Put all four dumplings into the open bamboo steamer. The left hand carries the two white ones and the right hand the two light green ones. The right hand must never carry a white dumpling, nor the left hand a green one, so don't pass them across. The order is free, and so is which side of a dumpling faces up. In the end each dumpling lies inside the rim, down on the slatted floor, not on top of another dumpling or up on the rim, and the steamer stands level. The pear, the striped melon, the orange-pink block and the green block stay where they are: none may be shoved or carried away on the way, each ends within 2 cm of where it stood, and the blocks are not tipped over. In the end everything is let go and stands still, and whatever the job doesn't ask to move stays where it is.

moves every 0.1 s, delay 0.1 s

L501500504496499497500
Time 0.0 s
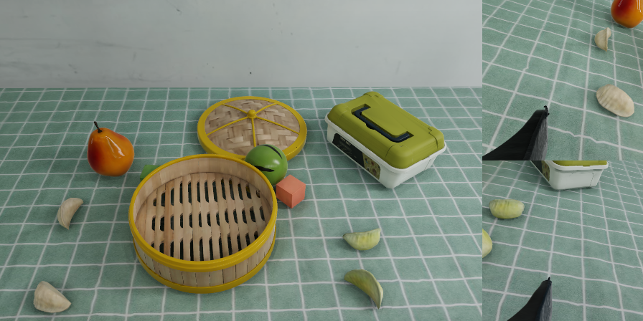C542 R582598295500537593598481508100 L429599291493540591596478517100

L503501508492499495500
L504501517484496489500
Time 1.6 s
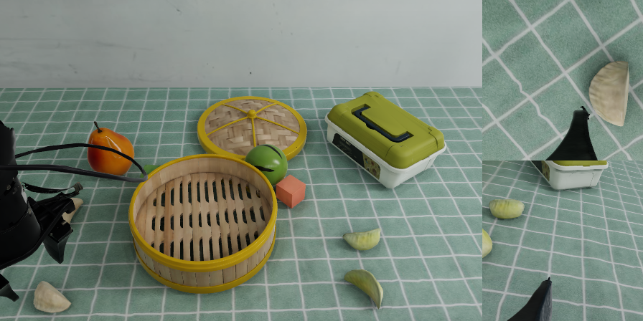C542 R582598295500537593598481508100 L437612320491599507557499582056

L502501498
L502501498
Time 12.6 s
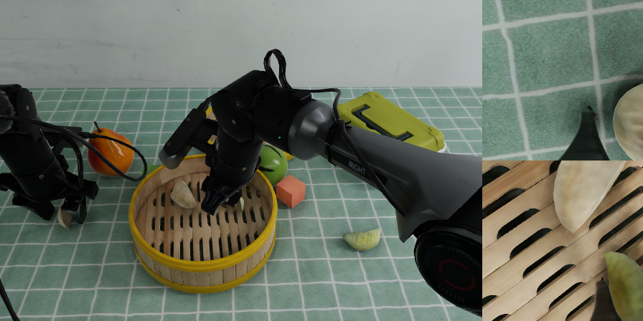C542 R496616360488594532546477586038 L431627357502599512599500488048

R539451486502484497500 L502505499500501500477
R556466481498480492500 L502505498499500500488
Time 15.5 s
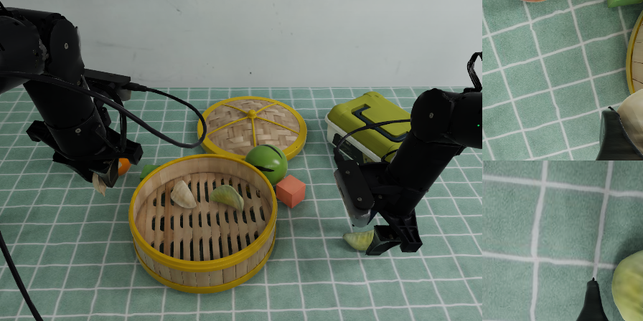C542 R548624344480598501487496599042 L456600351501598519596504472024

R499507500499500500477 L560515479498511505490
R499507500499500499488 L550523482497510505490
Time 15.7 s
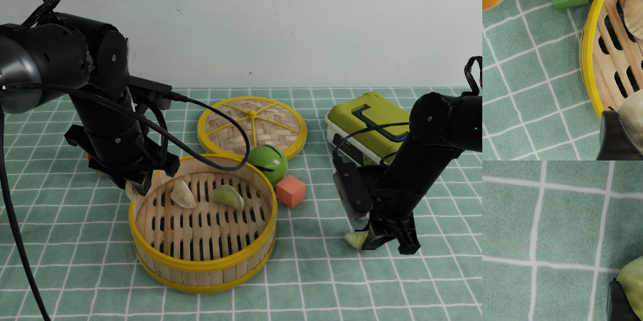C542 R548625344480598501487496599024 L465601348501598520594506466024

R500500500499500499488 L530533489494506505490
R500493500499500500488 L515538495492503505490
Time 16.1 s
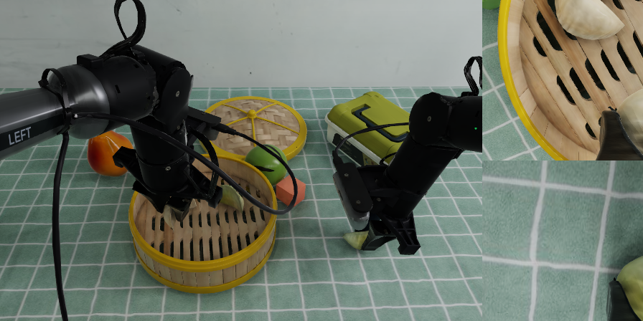C542 R548625344480598500486497599024 L478609343497599514590509458024

R505451501502500500490 L501532500498500502490
R506451501504501500490 L501527500
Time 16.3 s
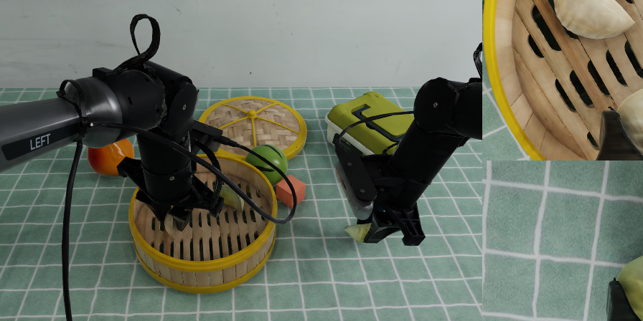C542 R548621344479598500486497599024 L478613343495599512590509458024

R505468500503501499490 L502518500
R504483500 L502512500
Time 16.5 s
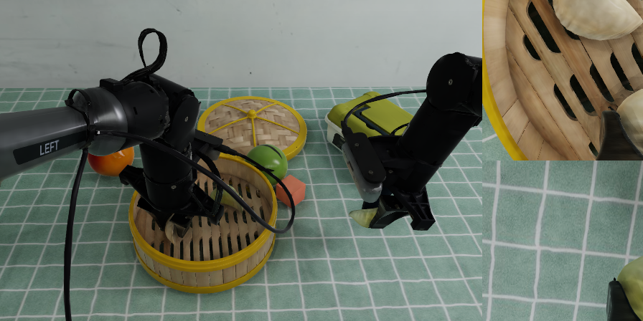C542 R548611344478598502486495599024 L477617343494599511590510458024

R503493501 L502509499
R503495501 L502508499
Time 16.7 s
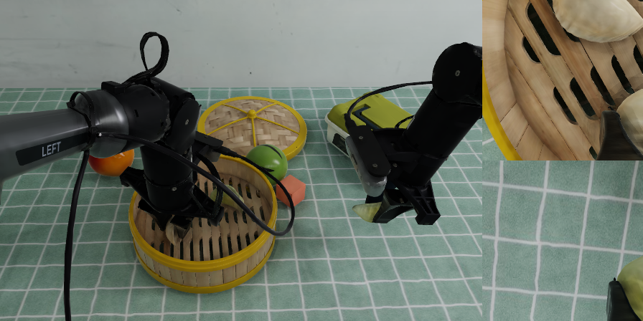C542 R548610344479598503486494599024 L477618344495599512590510459024

R502495501 L502508499
R502495501 L502508499
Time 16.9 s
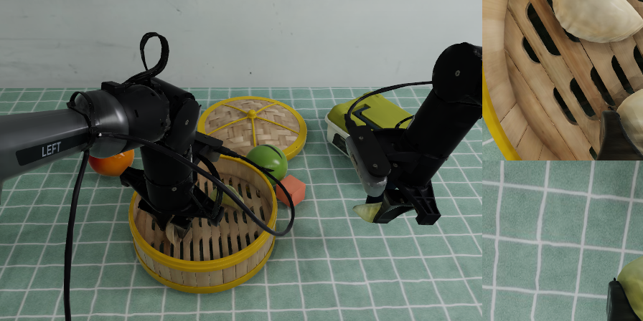C542 R549610344479598503486494599024 L477618344495599512590510459024

R502496501 L502507498
R501497501 L501505499
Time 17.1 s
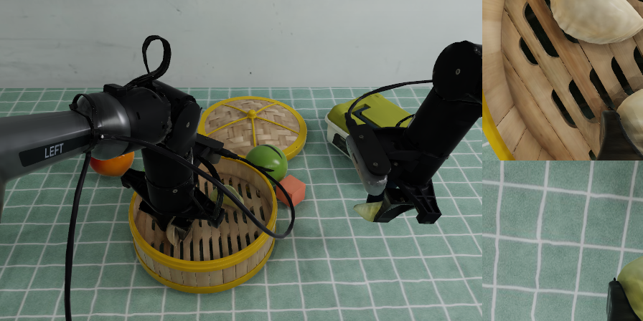C542 R549609344479598503487494599024 L478619343494599511590510458024

R501498501 L501502499
hold
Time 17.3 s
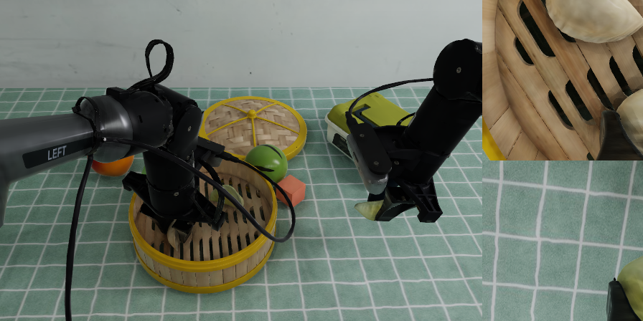C542 R549609344480598503487494599024 L478620343494599511590510458024

hold
hold
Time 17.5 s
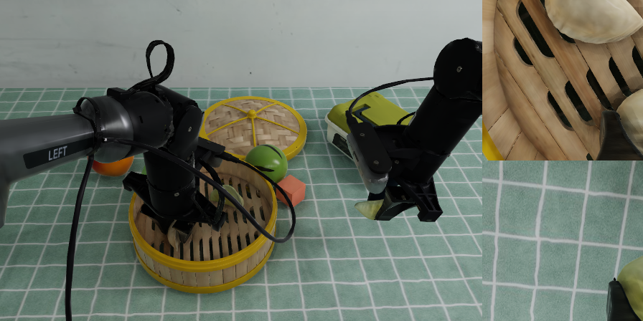C542 R549609344480598503487494599024 L478620343494599511590510458024

hold
L500500500500500500516
L500500500500500500516
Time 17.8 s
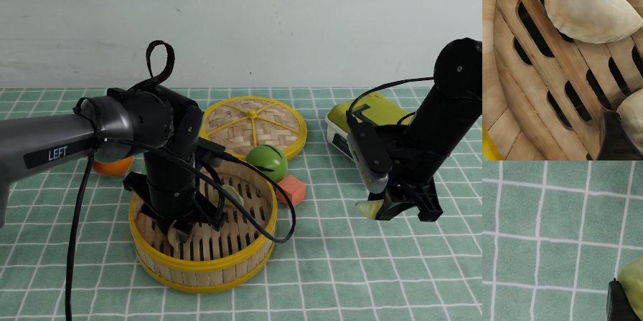C542 R549608344480598503487494599024 L478620343494599511590510458025

L500500500500500500511
hold
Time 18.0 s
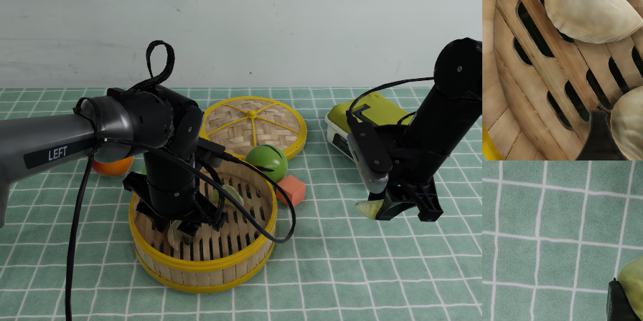C542 R549608344480598503487494599024 L478620343494599511590510458038

hold
hold
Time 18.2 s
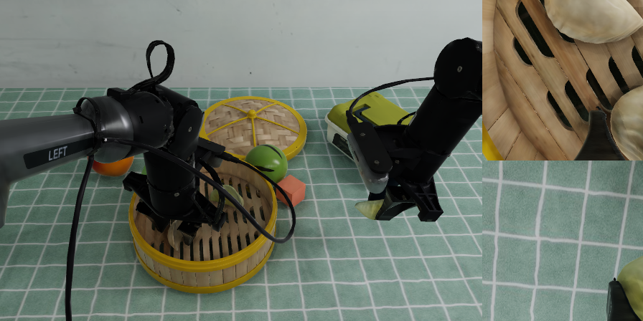C542 R549608344480598503487494599024 L478620343494599511590510458038

L500497500
L500494500
R491493500501502501490 L500481500
R482487500502505501490 L500468500501500499500
R463478499503511503490 L492456499504500497500
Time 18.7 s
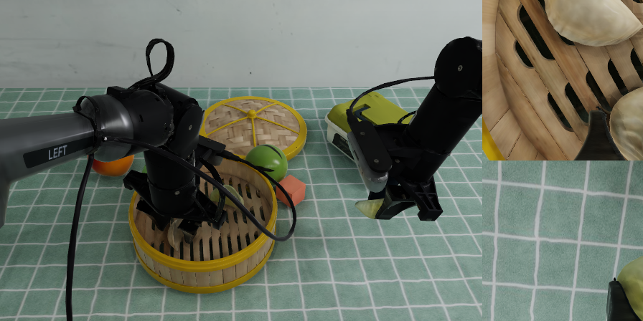C542 R549608345480598504489493599024 L478618344494599512590510458038

R446473498504516504490 L483450498506499496500
R434479497501520505490 L466457495505497497500
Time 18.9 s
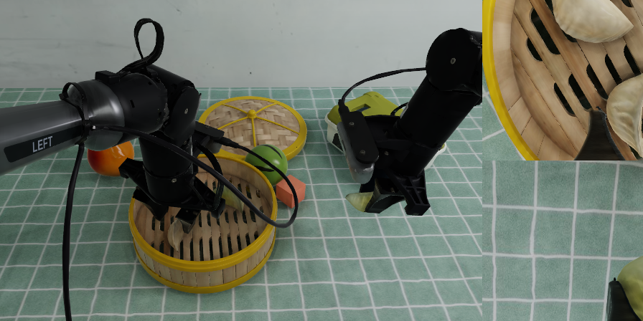C542 R545605345479598506493492599024 L478614344495599513590510458038

R429487497499523505490 L449468492502495499500
R427496497497525506490 L436483488498493501514
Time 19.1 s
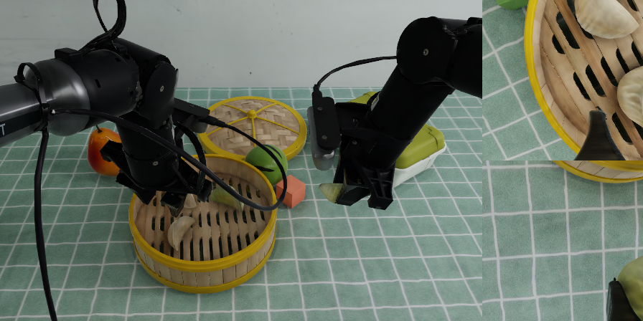C542 R532599344477597511506490599024 L472604344497598519591510460038

R427505497495526506490 L432492487496492501514
R430511497494526506490 L431497486495491501523
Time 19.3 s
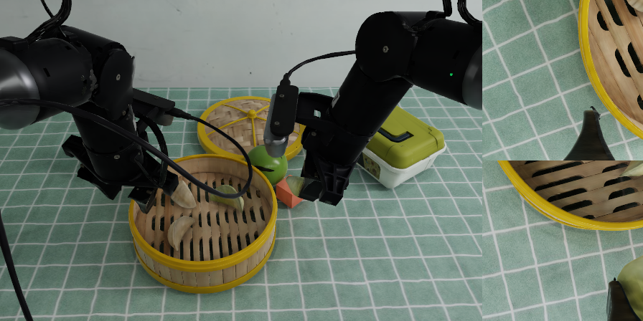C542 R520597343475596513520491598024 L462602342495598519593511464048

R431513498494526507490 L432498486495491500517
R443520499494522505490 L436497487496491500510
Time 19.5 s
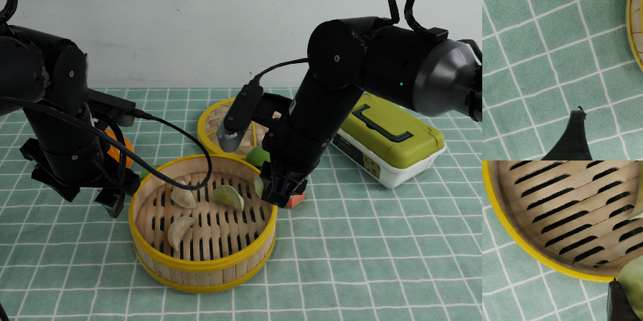C542 R508598343474596514534495594024 L450602341493598516595511469063

R454526499494518503490 L439496487497491499500
R473534500494511499490 L453497488498492499500
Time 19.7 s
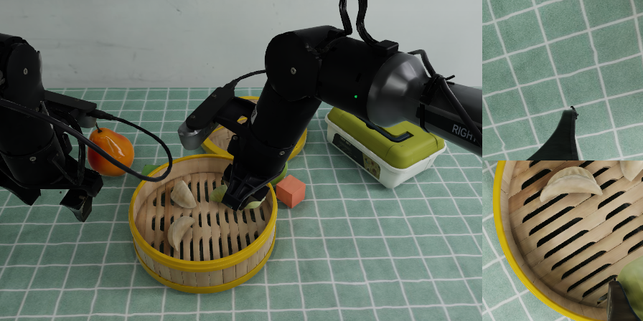C542 R501600342474595514544499590024 L441602340492599514596511473068

R487538501494506497490 L466497490498494499500
R495538501496502497490 L483497493499497498500
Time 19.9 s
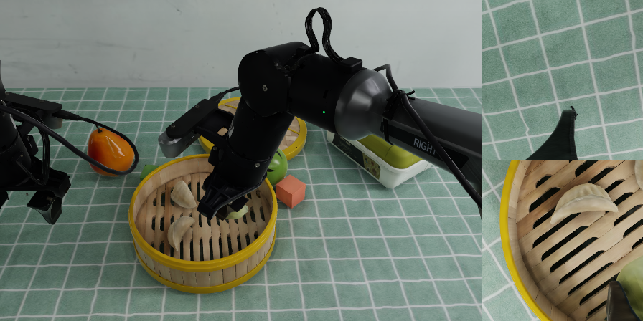C542 R495606341475596512551502586024 L430602338491599513597512479069

R497537501498501498490 L494497495
R497530501 L499497496
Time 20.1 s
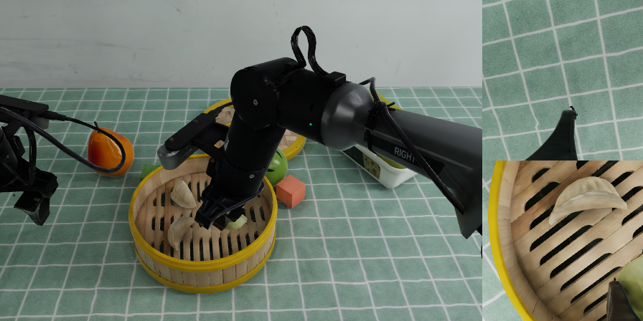C542 R495611341477597510552503585024 L428602337491599512597511481069

R497526500 L500497496
R498519500 L500497496
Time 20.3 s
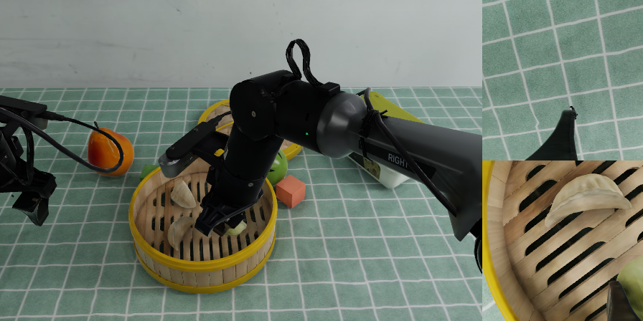C542 R495614342477597510552503585024 L428601337491599512597511480069

R498514500 L500498497
R498511499 L500499498
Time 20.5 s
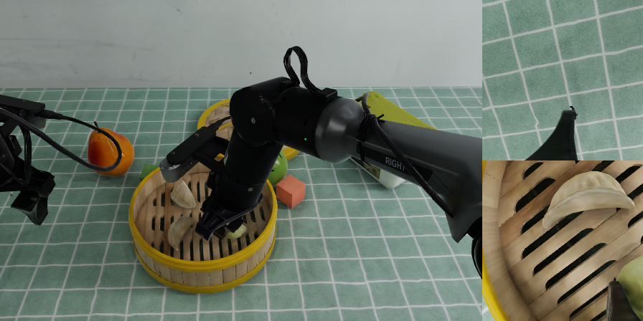C542 R495615342477597510553503585024 L428601337492599513598510481069

R498511499
R498511499
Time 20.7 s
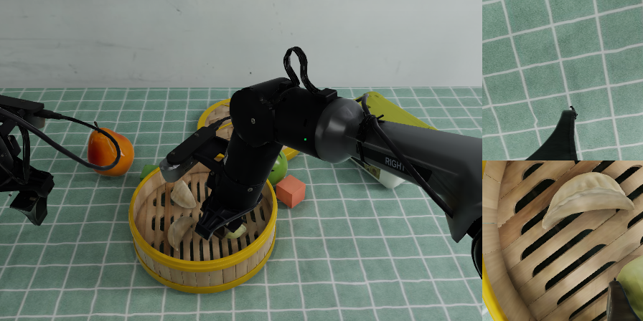C542 R494616342477597510553503585024 L428601336493599512598510481069

R499509499
R499506499
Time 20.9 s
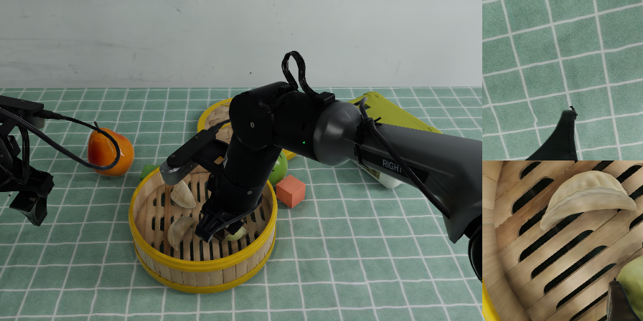C542 R494617342477597510553503585024 L428601336493599512598510481069

R500502500
R499500500
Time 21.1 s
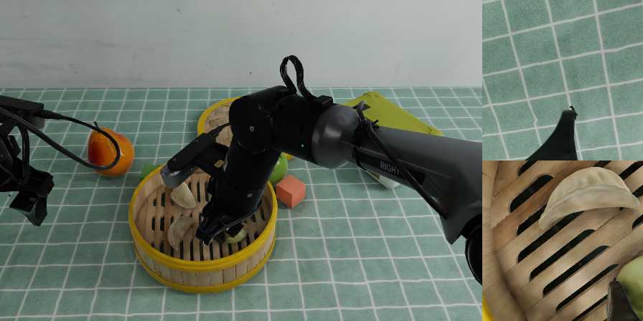C542 R495618342478597510553503585024 L428601336493599512598510481069

hold
hold
R500500500500499500516
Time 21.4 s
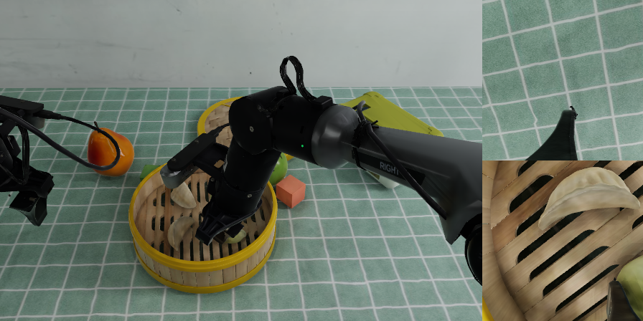C542 R495618342478597510553503585024 L428601336493599512598510481069

R500500500500499500516
R500500500500500500511
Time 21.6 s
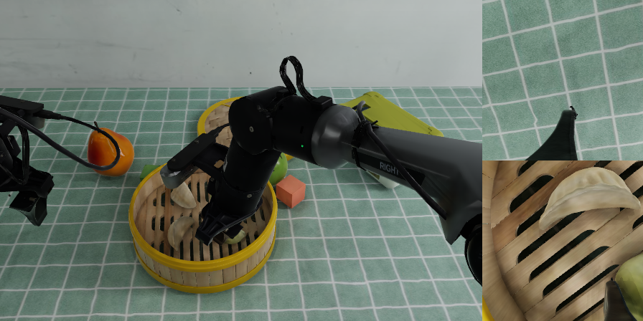C542 R494618342478597510553503585027 L428601336493599512598510481069

hold
hold
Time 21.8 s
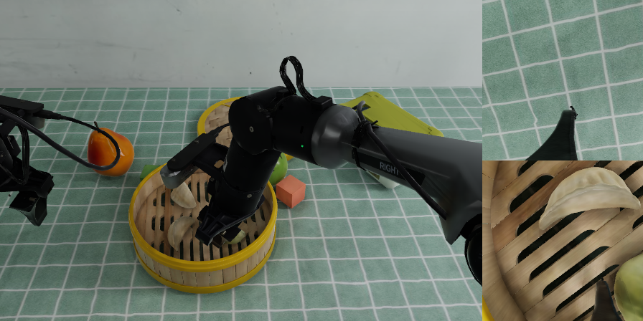C542 R494618342478597510553503585038 L428601336493599512598510481069

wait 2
R500496500
R500493500
R500480500
R500467500501500501500
R509457498503500502500
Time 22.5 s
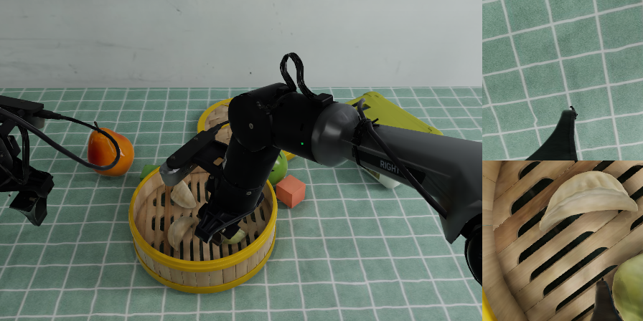C542 R494616342478597510552503585038 L428601336493599512598510481069

R519450497504501503500
R538456496503502502500
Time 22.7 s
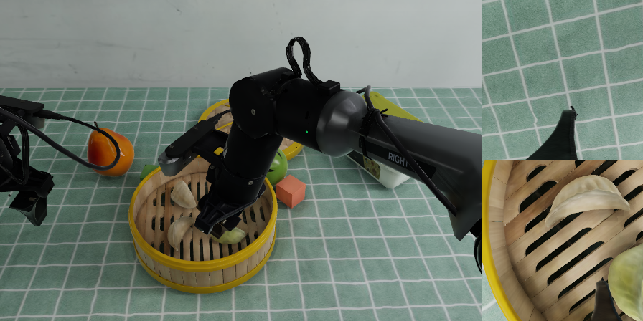C542 R495613342477597510552503585038 L428601336493599512598510481069

R555468494500503500500
R568483492497505498515
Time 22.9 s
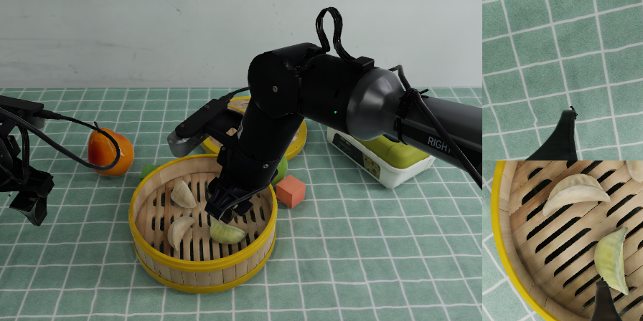C542 R500603341475596514553501585038 L428601336493599512598510481069

R571492491496506497515
R571495489496507498523
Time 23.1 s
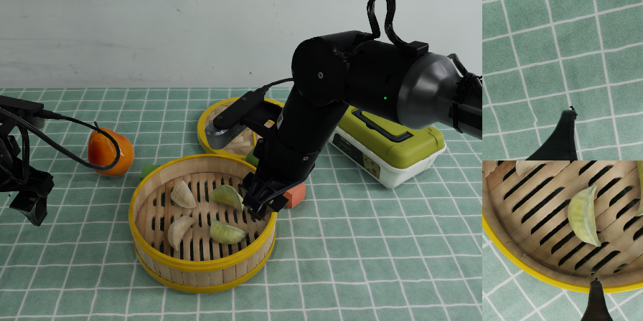C542 R509601341477596514555501584045 L428601336493599512598510481069

R569495490498507500516
R566494491500508501510
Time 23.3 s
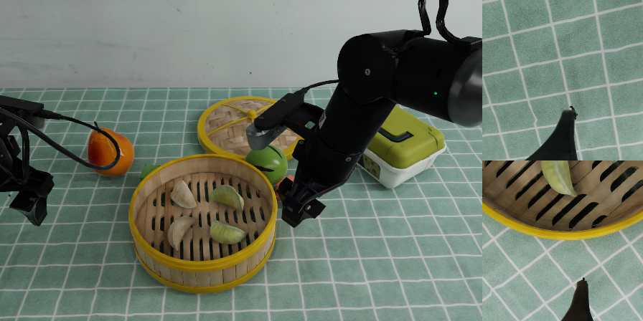C542 R524601339480597511559503581064 L428601336493599512598510481069

R562494493501508502500
R548494494501507502500
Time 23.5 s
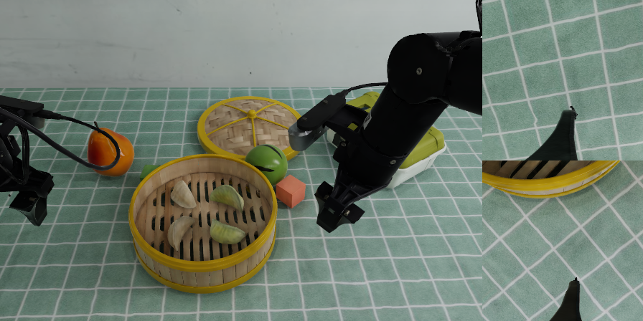C542 R535601338481597512563503578069 L428601336493599512598510481069

R535495496501505502500
R518495497501503502500
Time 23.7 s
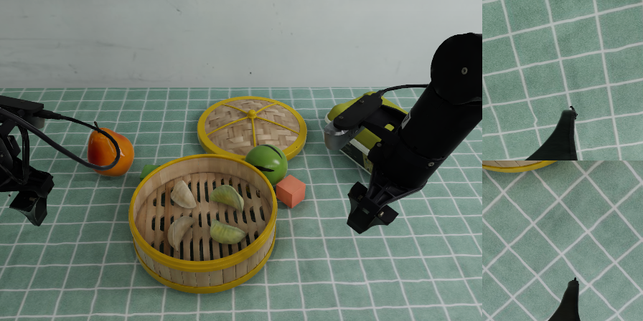C542 R543600337481597512566503575070 L428601336493599512598510481069

R507495498
R502496499
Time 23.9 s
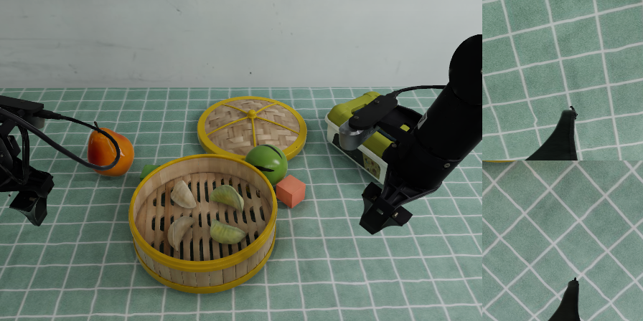C542 R546600337481597513567503574070 L428601336493599512598510481069

R500496499
R500496499
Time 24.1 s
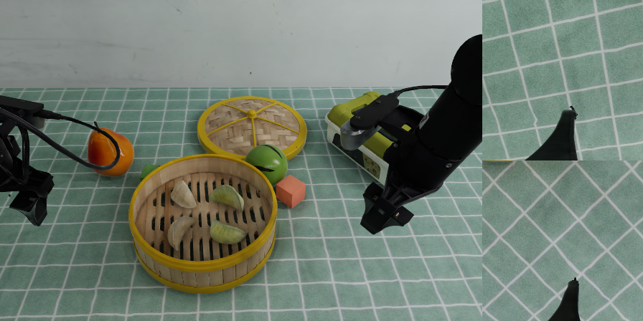C542 R546600337481597513567503574070 L428601336493599512598510481069

R500496500
R500498500
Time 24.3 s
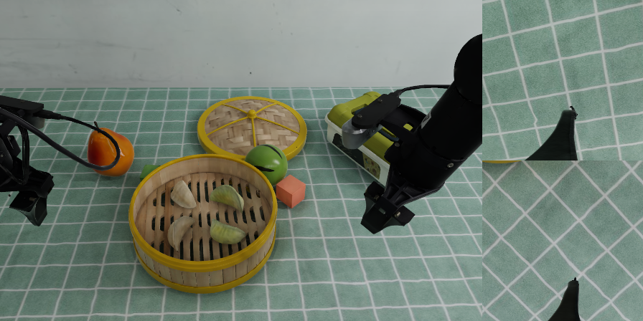C542 R546599336480597513567503574070 L428601336493599512598510481069

hold
hold
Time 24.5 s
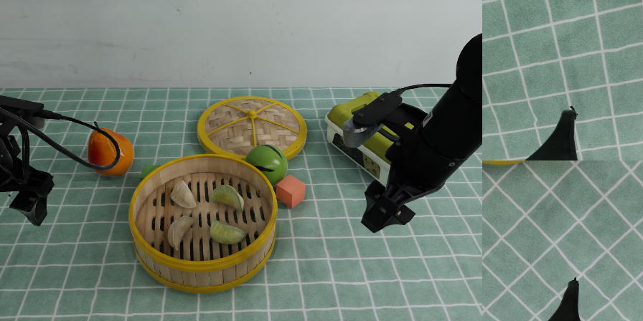C542 R546599336480597514567504574070 L428601336493599512598510481069

hold
hold
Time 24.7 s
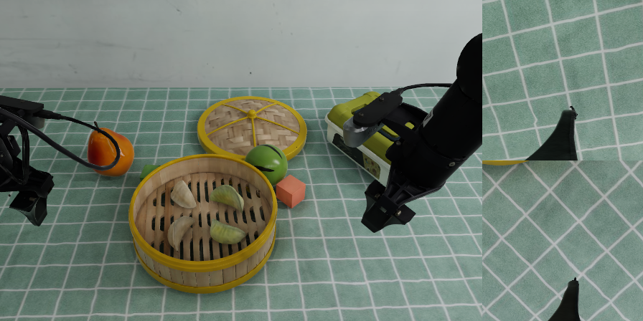C542 R546599336480597514567504574070 L428601336493599512598510481069

hold
hold
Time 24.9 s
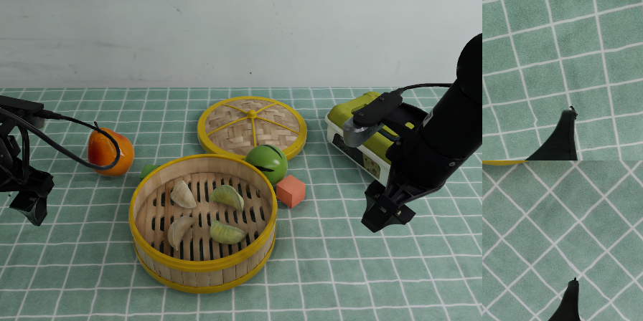C542 R546599336480597514567504574070 L428601336493599512598510481069

hold
hold
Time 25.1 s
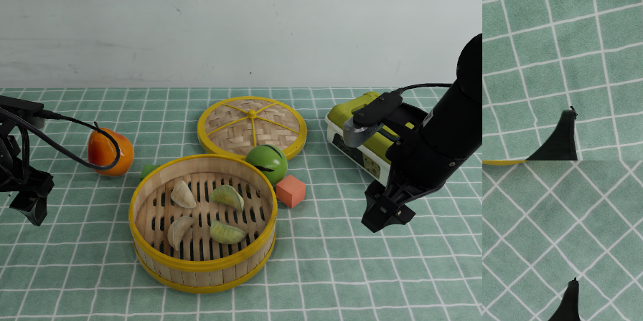C542 R546599336480597514567504574070 L428601336493599512598510481069

hold
hold
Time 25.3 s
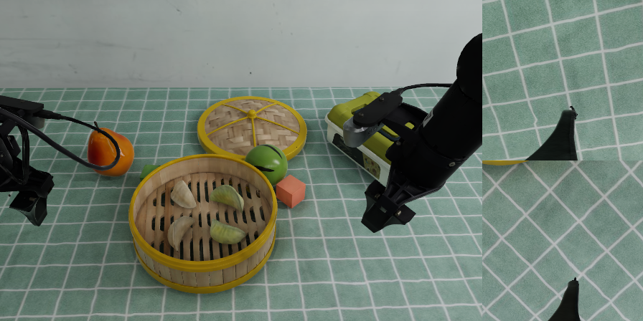C542 R546599336480597514567504574070 L428601336493599512598510481069

hold
hold
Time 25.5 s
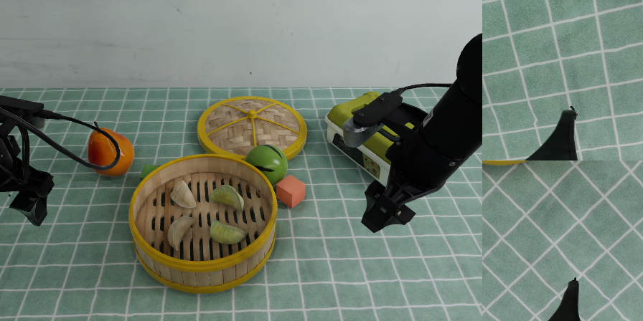C542 R546599336480597514567504574070 L428601336493599512598510481069

done
